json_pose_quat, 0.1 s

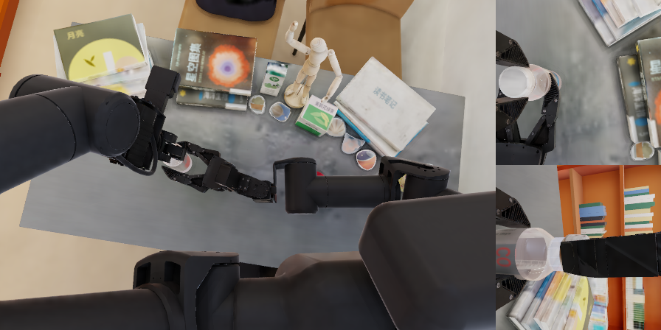R 256 341 116, 35 91 -22, 93 -36 -1, 53. L 253 333 198, 6 -2 -100, -28 -96 0, 39. Camera 136 190 883, 12 -5 -99, -1 -100 5
{"right": {"position": [0.256, 0.341, 0.116], "rotation": [0.357, -0.646, -0.437, -0.514], "gripper": 0.053}, "left": {"position": [0.253, 0.333, 0.198], "rotation": [0.004, 0.989, -0.143, 0.029], "gripper": 0.039}}

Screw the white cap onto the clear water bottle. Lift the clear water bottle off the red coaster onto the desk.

{"right": {"rotation": [0.356, -0.647, -0.437, -0.514], "gripper": 0.050}, "left": {"position": [0.253, 0.334, 0.192], "gripper": 0.028}}
